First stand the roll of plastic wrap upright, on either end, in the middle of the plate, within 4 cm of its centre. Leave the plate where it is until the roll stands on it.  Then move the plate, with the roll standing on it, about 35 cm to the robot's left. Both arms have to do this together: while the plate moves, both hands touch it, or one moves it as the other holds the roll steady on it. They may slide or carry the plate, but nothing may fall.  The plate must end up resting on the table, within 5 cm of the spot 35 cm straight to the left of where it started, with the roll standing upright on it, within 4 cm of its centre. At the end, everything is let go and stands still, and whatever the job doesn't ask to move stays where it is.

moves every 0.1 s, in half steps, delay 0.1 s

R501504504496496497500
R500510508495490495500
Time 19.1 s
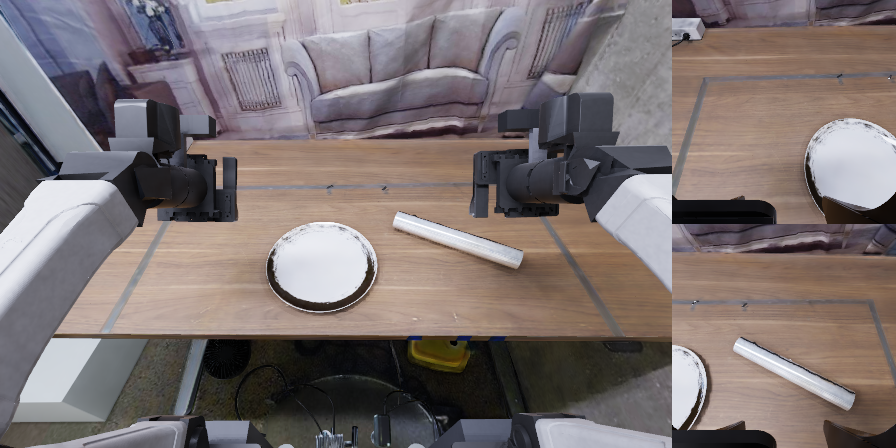C546 R569597352500566575600499500074 L445599352501567574600501498074

R502522519486480491500
R501538527479472485500
R499554533469464483500
R503566525465460481500
R506568522463456480500
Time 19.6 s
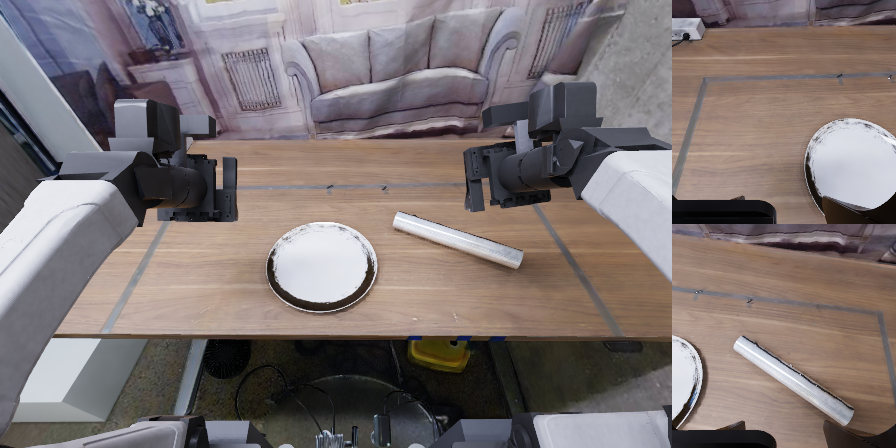C546 R569600359495572570598491516074 L445599352501567574600501498074

R506568520463454480500
R505568517463454480500
R505568517463454480500
R505570515461454480500
R505572515461454480500
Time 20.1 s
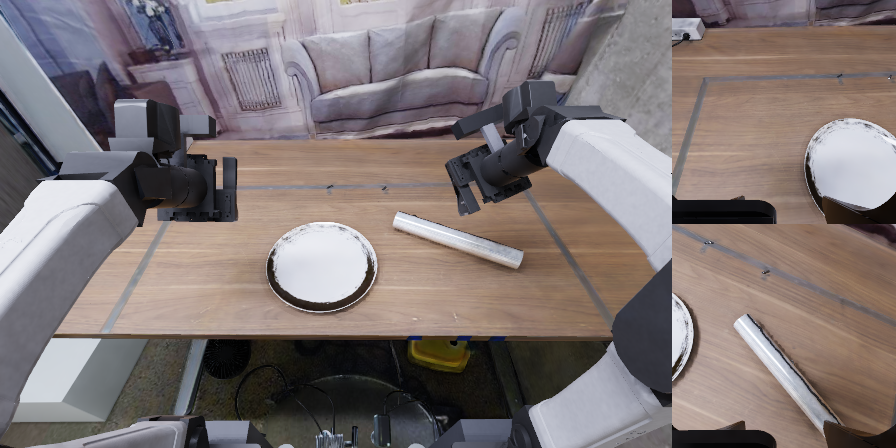C546 R570609367490583554589484542074 L445599352501567574600501498074

R503574513461454480500
R502578511459454479500
R504578509459454479500
R504578511460454477500
R502578509460454477500
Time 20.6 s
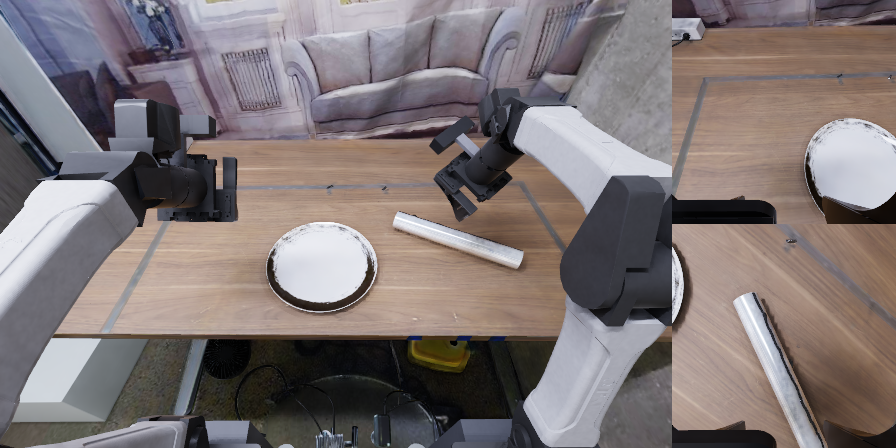C546 R571620375489593536574483565074 L445599352501567574600501498074

R501574504461456480500
R503562496467464483500
R504556491470470486500
R506548489474476487500
R504544493476478489500
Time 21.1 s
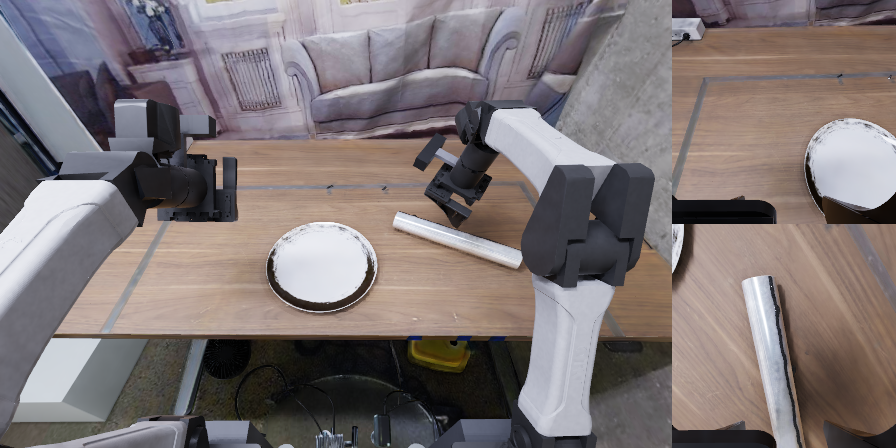C546 R571628380492597522557487581074 L445599352501567574600501498074

R502544492478480489500
R500544490477482491500
R499538485479488492500
R500536488481488494500
R500538488481488492500
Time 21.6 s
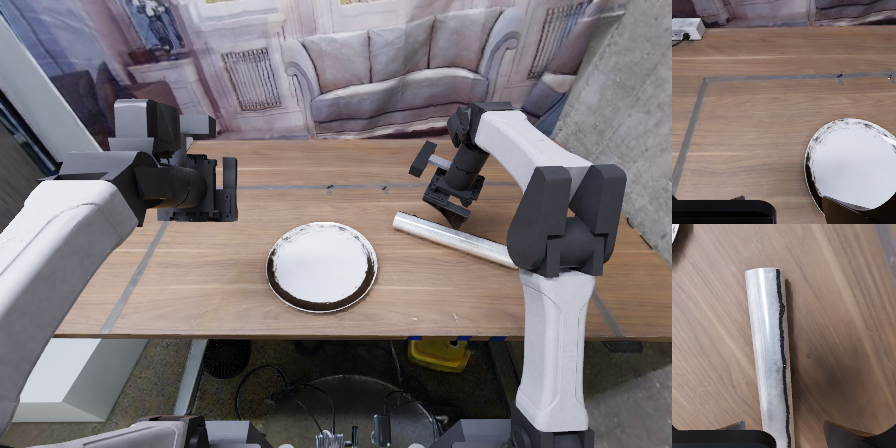C546 R571631381495599516550489586074 L445599352501567574600501498074

R500540490481488492500
R500538488483490494500
R499534485484492497500
R499528484486494497500
R499526485486496497500
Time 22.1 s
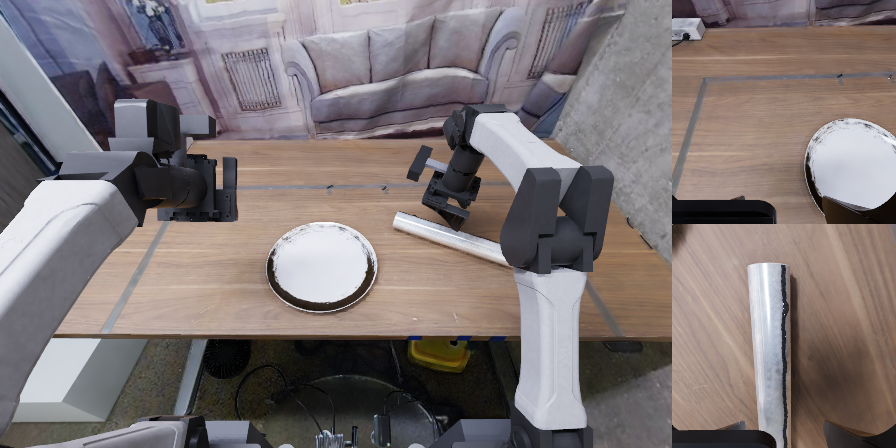C546 R571633382496599513546490588074 L445599352501567574600501498074

R499526485486496497500
R499526485486498497500
R499528485486498497500
R497528485486498497500
R497528485488498500500
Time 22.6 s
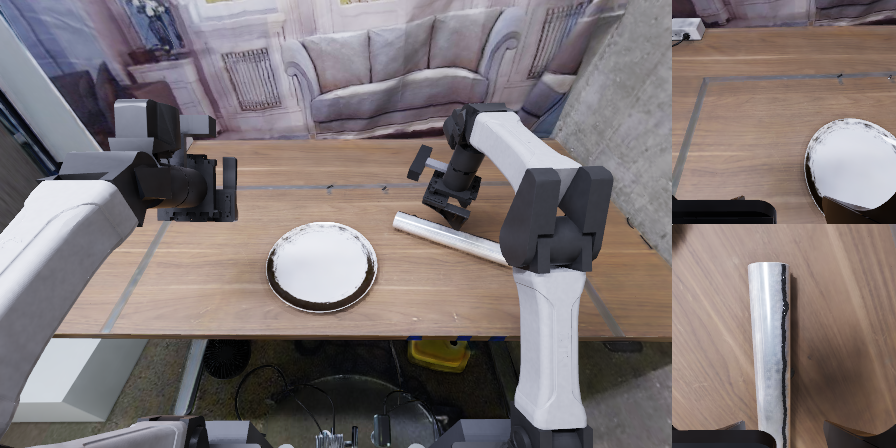C546 R572633382496599513546490588074 L445599352501567574600501498074

R497528485488498500500
R497528485488498500500
R497528485488498500500
R497528485488498500500
R495540483488498500500
R493548482488498500500
R491568484490500498500
R488580491494502499500
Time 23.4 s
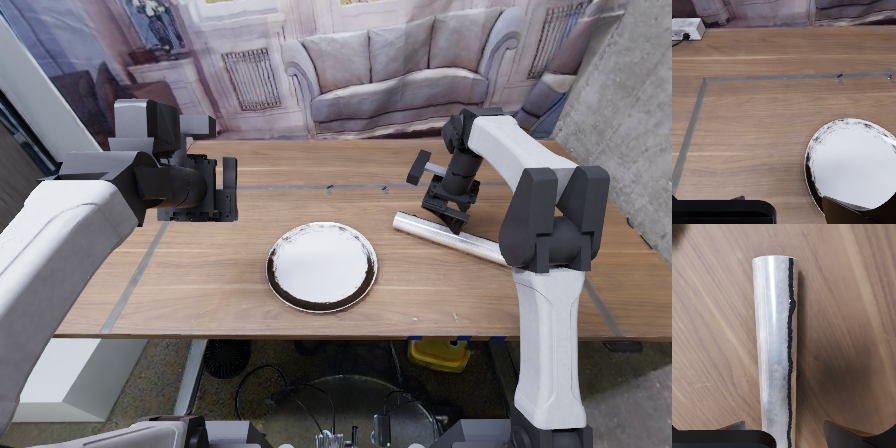C546 R571637380497600508546494589074 L445599352501567574600501498074

R488584498
R491578506
R496564511
R497556514
R498548510
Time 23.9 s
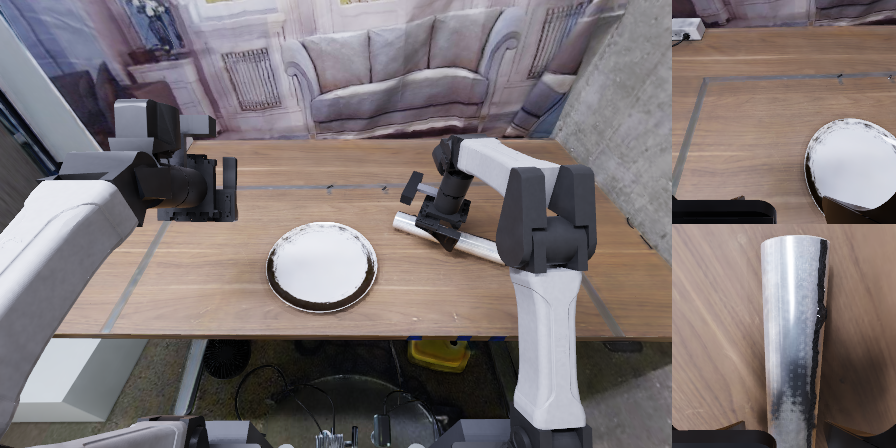C546 R570649379497600507545495589074 L445599352501567574600501498074

R499546506
R498542502500502500460
R498540498498502500460
R499538496498502500464
R499538494496502499482
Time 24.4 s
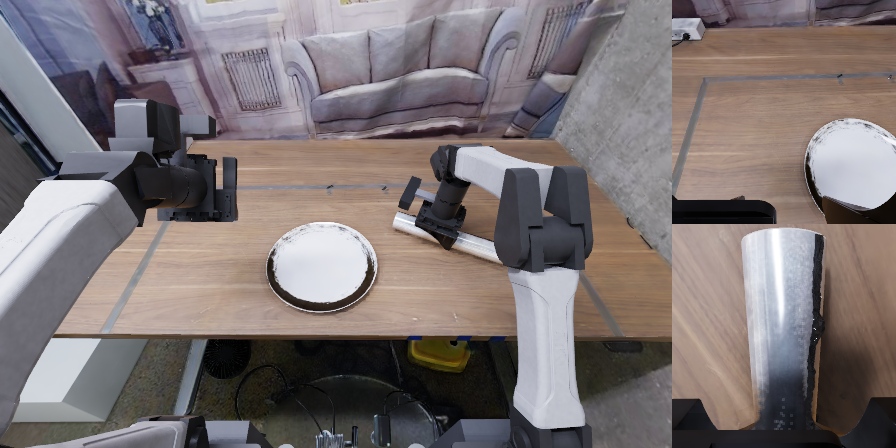C546 R570653380497600509545493589042 L445599352501567574600501498074

R499538494496502499460
R499538494496502499460
R499538496496502499460
R499538494
R499538494
R499508496
R499478494
R499454494
R495426495501504506490 L500502498498500498500
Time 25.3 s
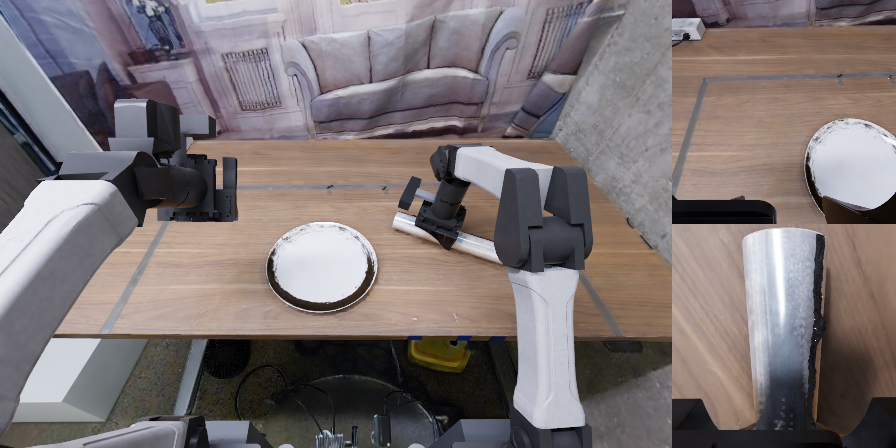C546 R570653380497600508546494589042 L445599352501567574600501498074

R489402496508504512490 L500504498497498495500
R487390493513504517490 L503506496497498493500
R477374491519506524490 L506512493494496489460
R466354495526506530490 L506518491491494484460
R462352498530508533490 L506522489490494481463
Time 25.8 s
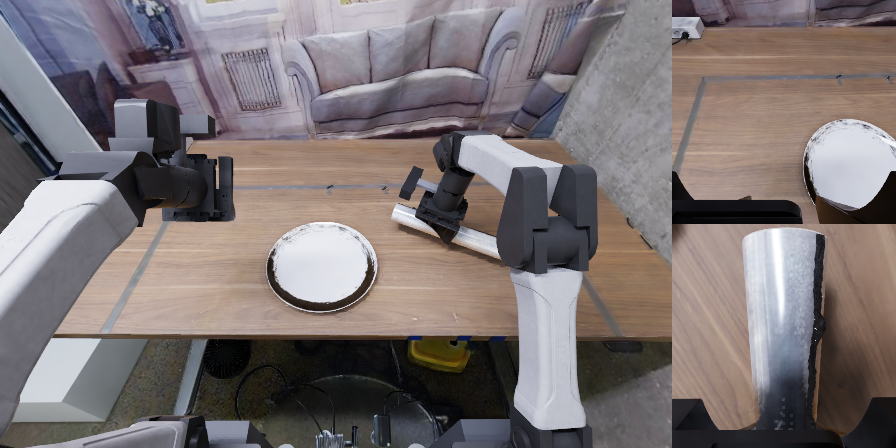C546 R566642379489599511547496588042 L445599352502567574600498499040

R455362493530508535490 L507532485486492479484
R446376487527508536490 L510540480483490474505
R442392482525508536490 L511548476479490473500
R430404482525508536490 L512558472475490470500
R424410484527508536490 L514564470474490470500
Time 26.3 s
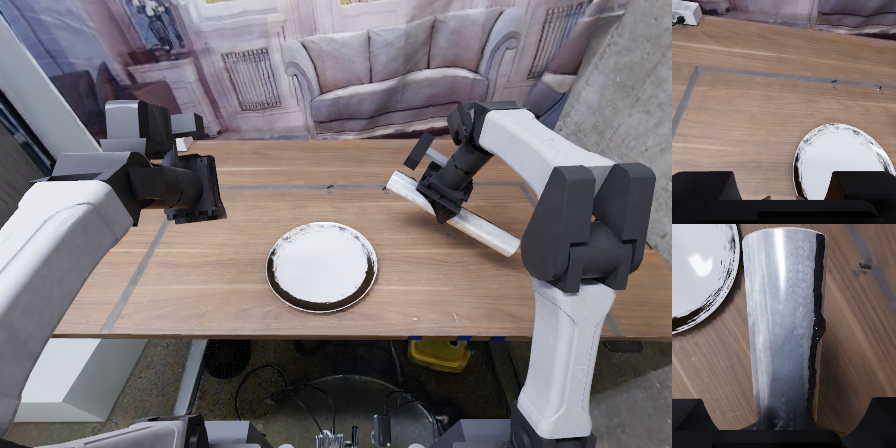C546 R559625377472593525552493585042 L446600351506568573599486504024

R413410488529506537490 L517568469472490468500
R402410490531504539490 L519570467472490468500
R399408493533506539490 L521570468472490468500
R403412494533506539490 L521570470472490468500
R403414494535506540490 L520566471472490466500
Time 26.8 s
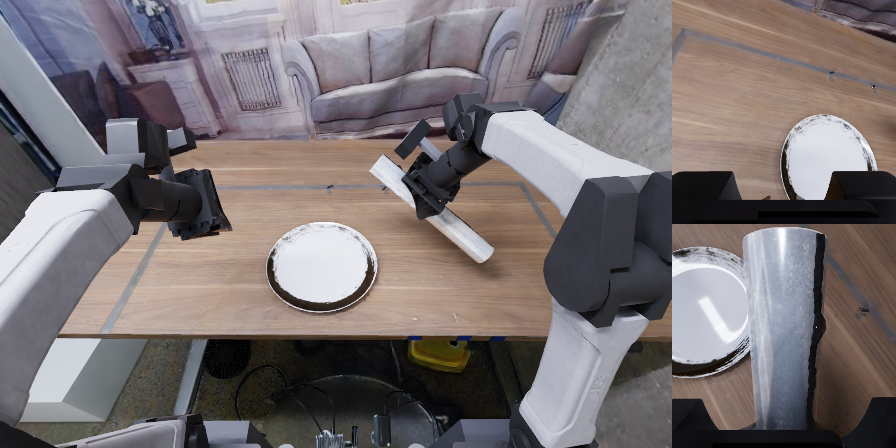C546 R543617373457583536556494582042 L448607348514572568595470512024

R403414496537508540490 L522566474474490466500
R407414497535508540490 L521566476474490468500
R404410499536508542490 L523566476476490467500
R404408501538506543490 L523564478478488467500
R410412500536506542490 L522562480478488467500
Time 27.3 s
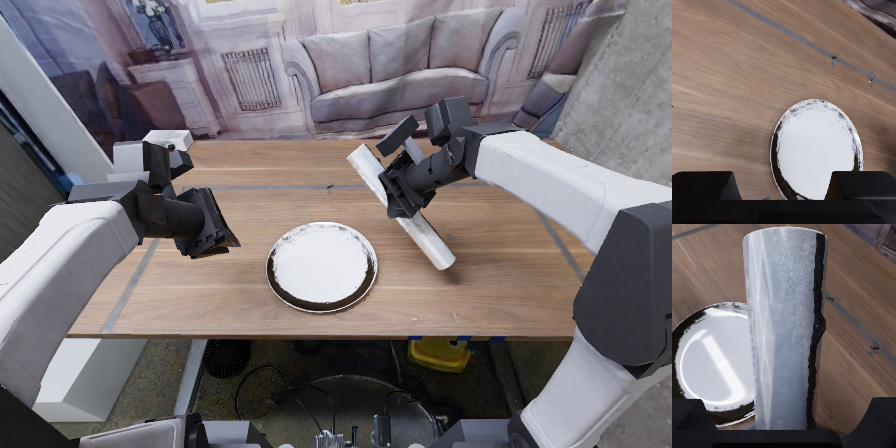C546 R527612369445569548561494579042 L451615345522576561587456522024

R406412499538506543490 L524562481478488467500
R406410501540508545490 L524560482480488467500
R412410500538508543490 L522560482480490467500
R412410502540510543490 L524562481480488467500
R413408505542512545490 L528564481481488465500
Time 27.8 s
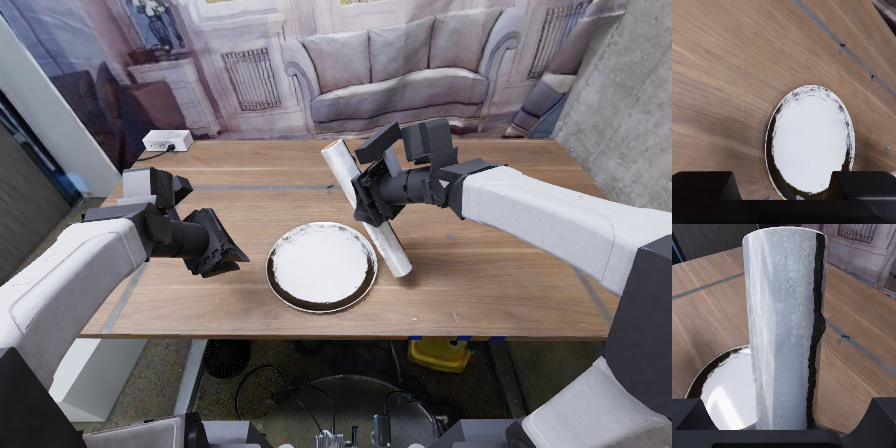C546 R509610365434551556563497577042 L454624342531576556577445532024

R425412505540512543490 L526558483482490468500
R432420504540512545490 L526558483480488467500
R443422509542512545490 L524554484482488468500
R451426510540512545490 L524554482484490470500
R465422511535508536490 L519544486486492477500
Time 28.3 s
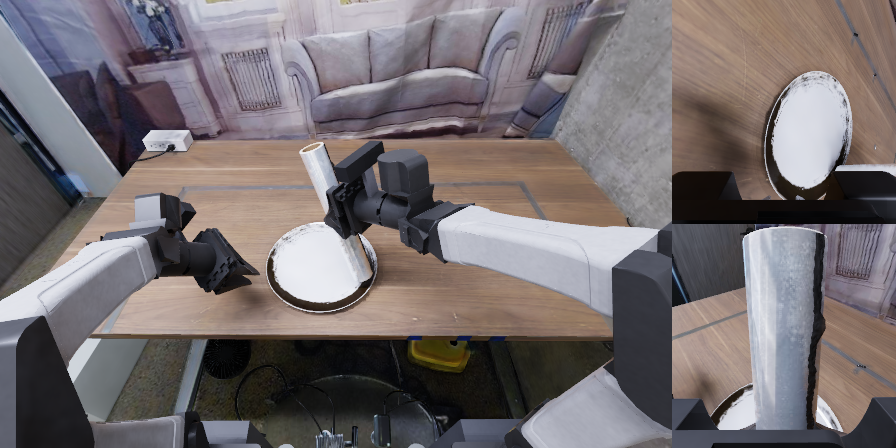C546 R496611362430531564567498574042 L458633339540575552565436541024

R470424514534508536490 L517536487488492479500
R476436516532508533490 L515532489490494481500
R478456510528508532490 L515534487489494483500
R478468506523506527490 L513536484487494483500
R481466504521504525490 L511536484487494485500
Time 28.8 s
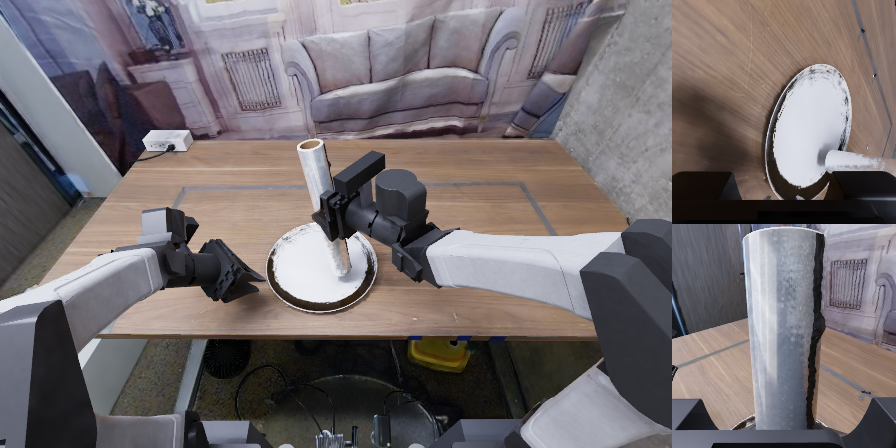C546 R492610363429514569570499572042 L460637339545573552558432545024

R485456505523504527490 L511534484487496485500
R487450505525504528490 L511534484487496485500
R487454503523504525490 L510532482486496487500
R489454504518502520490 L508528483488496489500
R493450503517502518490 L505524485489496492500
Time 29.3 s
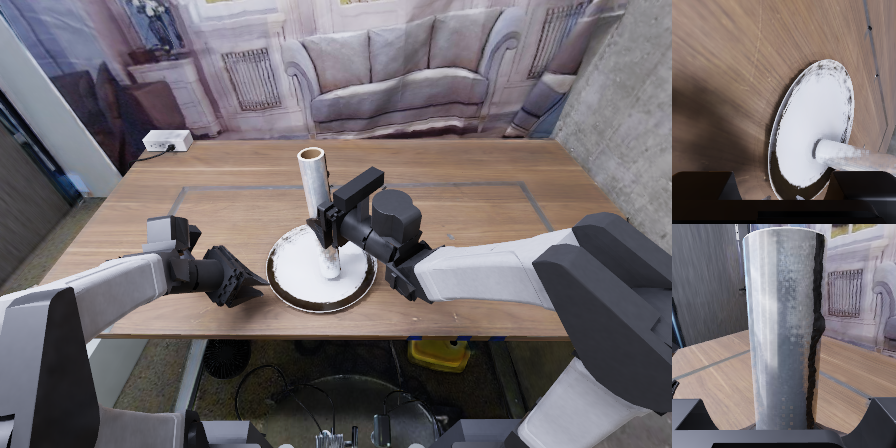C546 R489612363429504571571500571042 L462639338547572551554431548024

R497448504513502515490 L505520485491498492500
R500452502512502513490 L506522483491498494500
R500460502510500510490 L504522480489498494500
R498462500511500508490 L504522482489498494500
R498462500511500508490 L504520482489498494500
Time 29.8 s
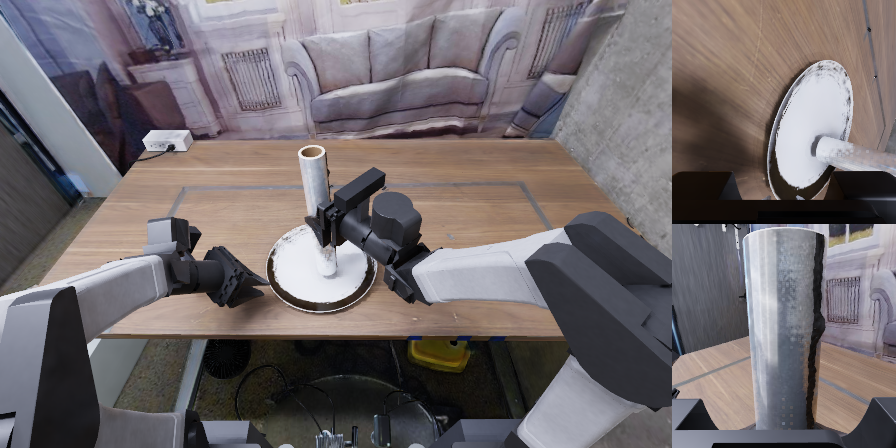C546 R489610363430501571571501570042 L462639339548571552553430548024

R500464500511500508490 L504520482489498494500
R498464500509500508490 L504522482489500494500
R498464500509500508490 L504522482489500494500
R498464500509500508490 L504522482489500494500
R500466500509500508490 L504520482491498496500
R500466500509500508490 L504520482491498496500
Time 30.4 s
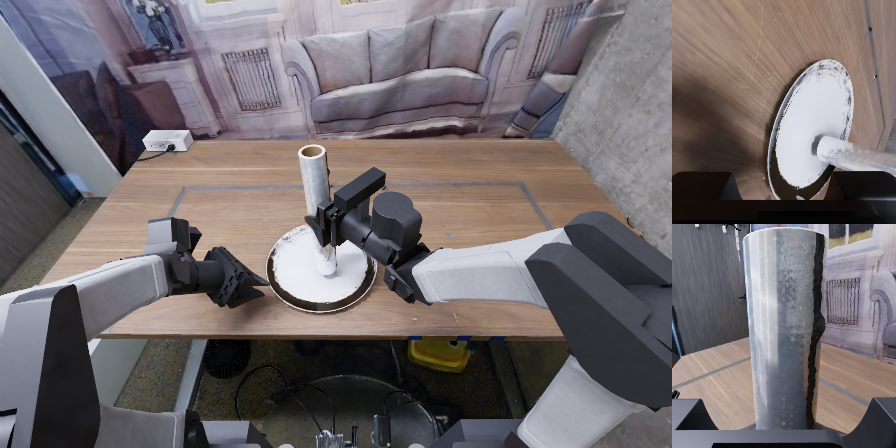C546 R489610363430501571571501570042 L462640338548571551553430548024

R498466500509500508490 L501518484491498496500
R500468500509500508490 L500514488493500496500
R500470500507500507490 L502514488493500496500
R500470500507500507490 L502514488493500496500
R500472500507500506490 L502512488495500497500
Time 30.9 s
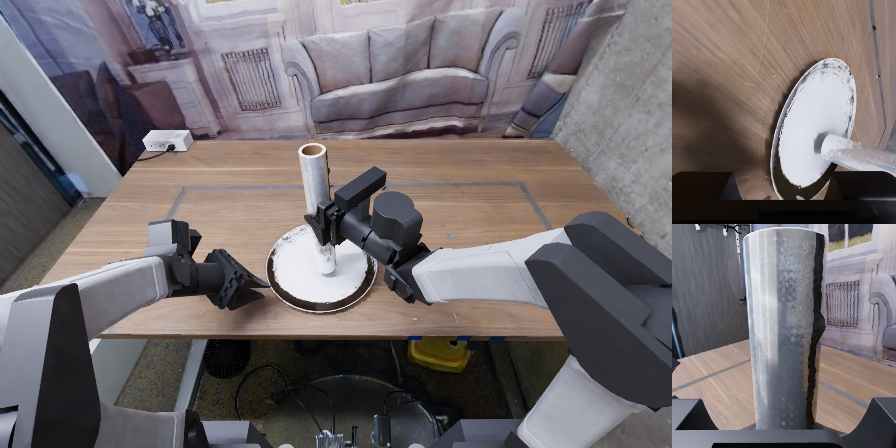C546 R489609363430499571571501570042 L462641338548572550552430549024

R500472500507500506490 L502512488495500497500
R500472500507500506490 L502512488495500497500
R500472500507500506490 L502512488495500497500
R500472500507500506490 L502512488495500497500
R500474500507500506490 L502512488495500497500
R500476500505500505490 L502512490495500497500
R500480498 L502510492
R500482498 L501504496
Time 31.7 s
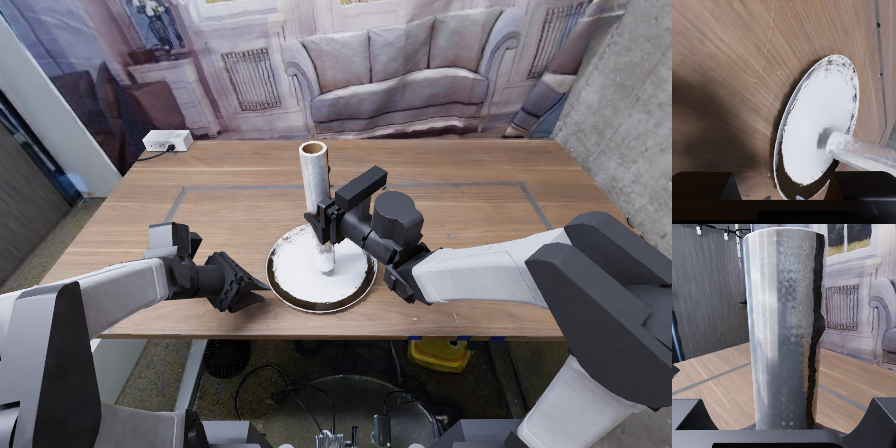C546 R489608363430498571571500570042 L462642337549572549551430551024

R500484498
R500484498
R500484498
R500484498
R500482498
R500484498
R500484498
R500484498
R500484498
R500490502 L509514508
R499498504 L516524520
R496516507 L523536527
R496534509 L524540532
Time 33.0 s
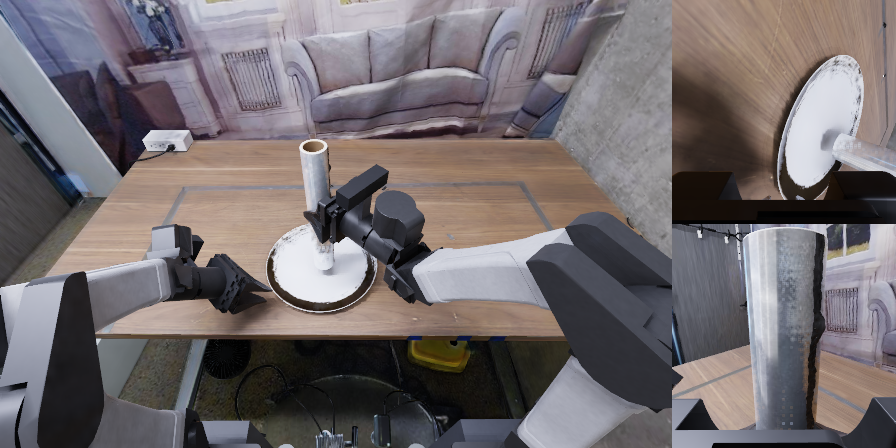C546 R489606363430495571571501570042 L464645338551572547550431552024

R496546509 L517532528503498505500
R498560508 L507524526507496506500
R501562504495500495490 L502516521507496506500
R501558504495500497490 L502516519507498506500
R501554504495500495490 L503518515503498505500
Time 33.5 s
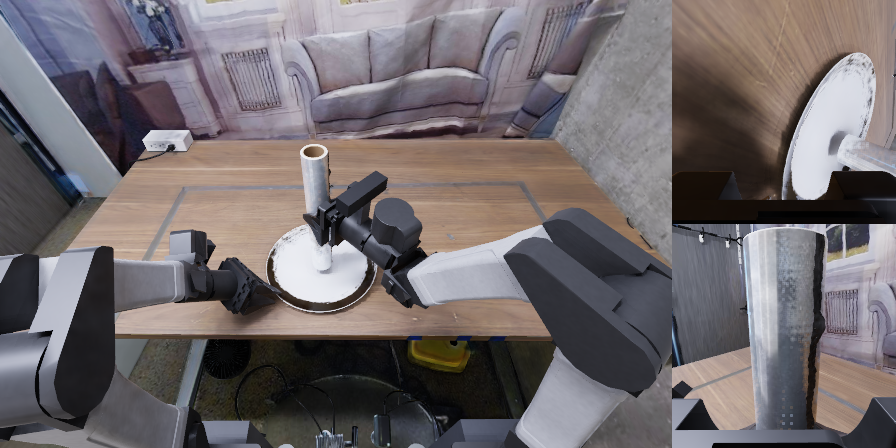C546 R488610364430493571571500570042 L466650340550572548550431552024

R501554504493500494490 L505518513
R502556502491500492490 L506518511
R502558502491500492490 L506518511
R502560502491500492490 L506518511
R502560502491500492490 L504520511
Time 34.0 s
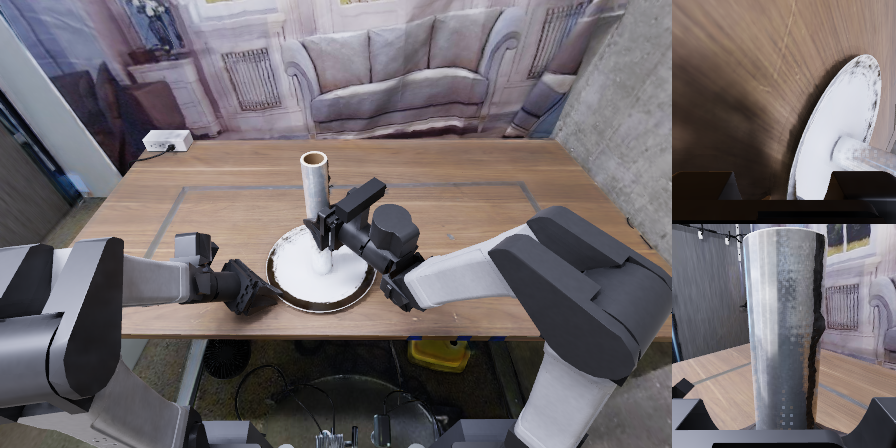C546 R488614364430494571571500570042 L466652341550572548549430552024

R502556502490500490490 L504522509
R504558501490500490490 L505526507
R500500500500500500490 L500500500500500500500
L500500500
L496492497
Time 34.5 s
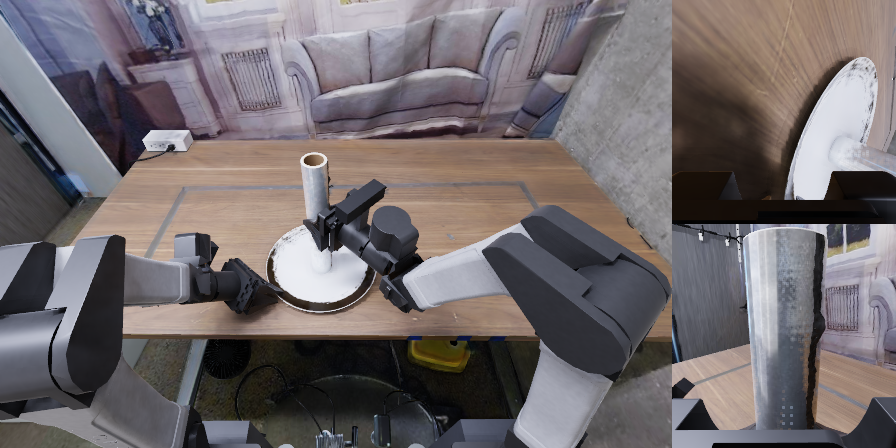C546 R488614365430493571571500570042 L467652342551571549548429552024

L499492496
L503496496
L507500497499502504500
L508504500
L508508502501502506500
L507510506500500508500
L507514506502500509500
L507518506502500509490
L509520506502502509490
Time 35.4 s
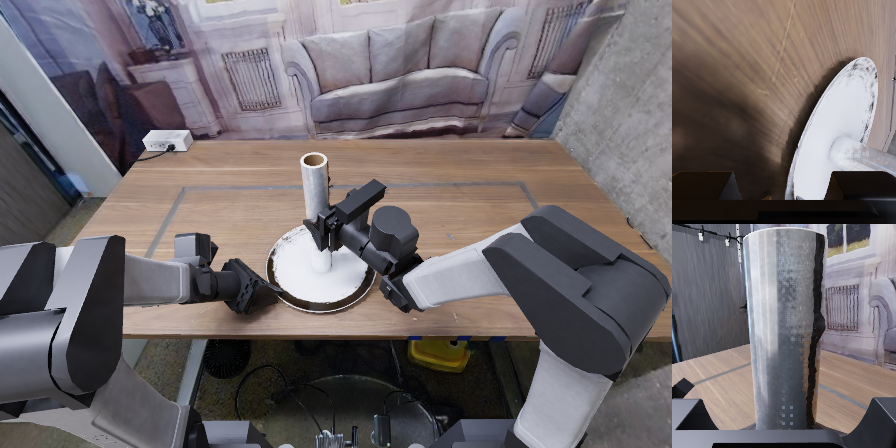C546 R488614365430493571571500570042 L467653342551571549549430552017

L507520506500502508493
R500504500 L503518505498500508500
R500504500 L501514504498500508487
R500506500 L501508504498500508492
R500506500 L500510502498498508494
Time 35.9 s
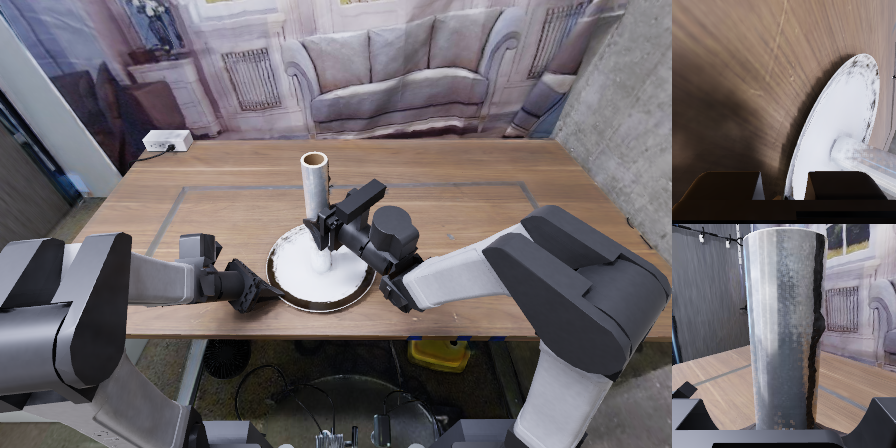C546 R488613365430493571571500570042 L468653342551570549549429550006

R500506500 L500510502498498508494
R500506500 L500510502498500508494
R500506500 L500510502498500508494
R500506500 L500510502498500508494
R500506500 L500510502498500508494
R500506500 L500510502498500508494
L500510502498500508494
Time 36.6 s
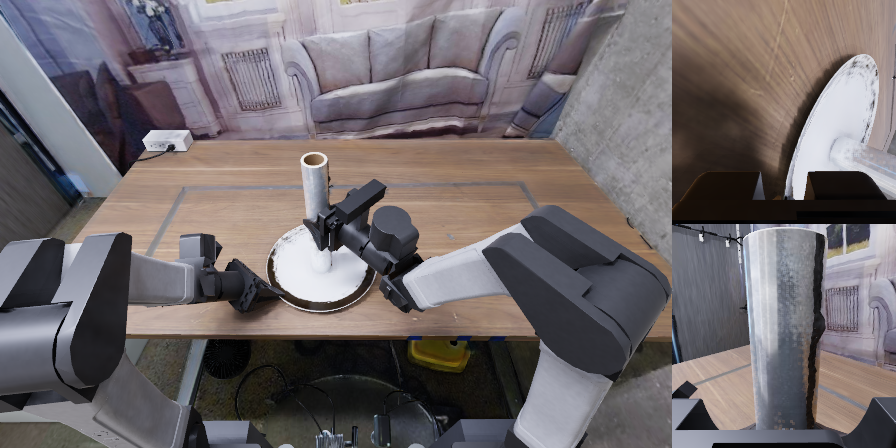C546 R488613365430493571571500570042 L468653342551570549549429551006

L500508502498500508494
L498508502498500508494
L494508501499498506494
L494508501499498506494
L494508501499498506494
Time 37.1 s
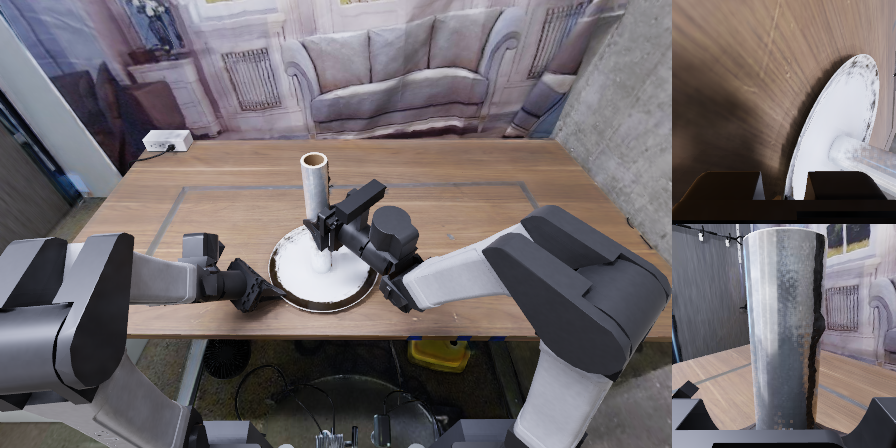C546 R488614365430493571571500570042 L469653343551571549550429550006

R490514500497500495490 L480504500497498505494
R480526500491498492490 L467498501499498506494
R457526499491498492490 L441494500499498506494
R437526499493496493490 L421490498
R420526500493496493490 L406490499
R416526501493496493490 L404492499
R429526506493498493490 L423492498502506502494
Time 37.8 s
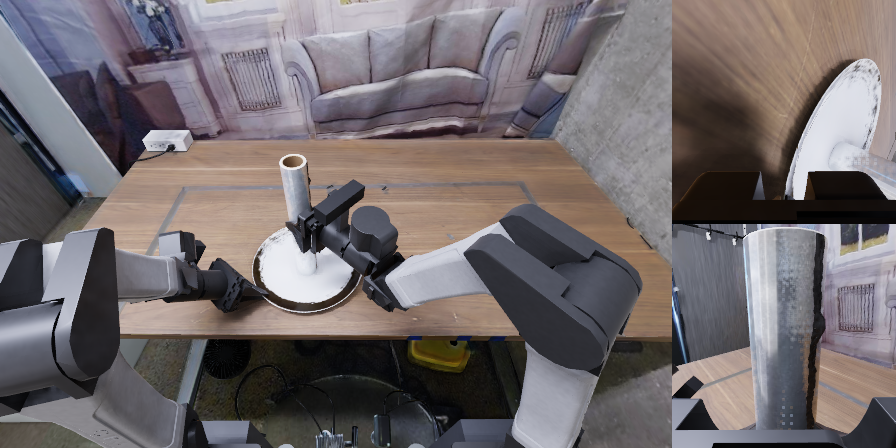C546 R475614363427494568568501573042 L455653343548573549550432554006

R429528506493500493490 L423492496504508501494
R427526507493500493490 L421490496504508499494
R425526507493500493490 L422490494504506499494
R422528504495498493490 L417490495504506499494
R420528504495498493490 L418490493504508499494
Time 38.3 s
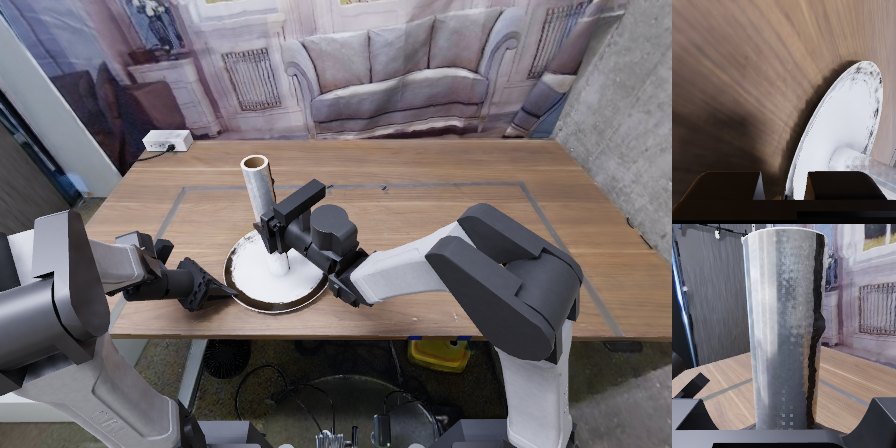C546 R460614363425494566566501575042 L439653343547574549550432554006

R423528505495500493490 L420490494504508499494
R419528506496500491490 L418490493504506499494
R418530503494498491490 L416490491502506498495
R421528506494498491490 L420490492503506496494
R422530504496498491490 L418490493505504497495
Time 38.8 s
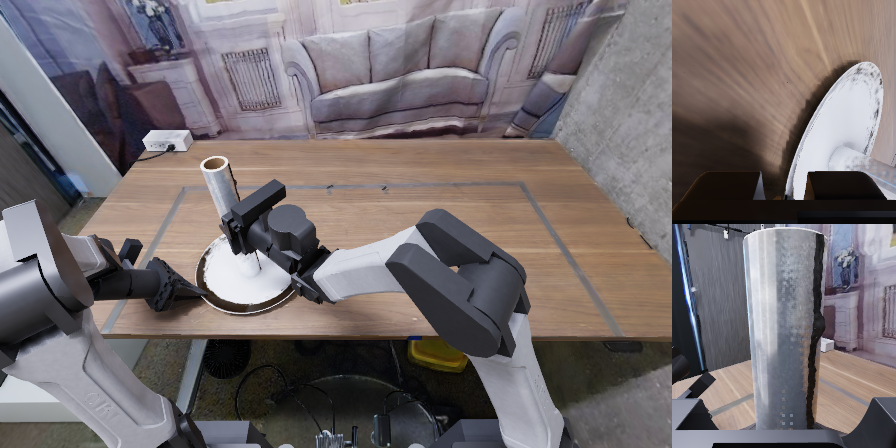C546 R442614362423494563563501578042 L422653343548574548551432553006

R420530504496498491490 L416490491505504497495
R422530504496498491490 L420490492
R420530504496498491490 L416490493
R418530501496498491490 L416490493
R422530502496498491490 L418490493
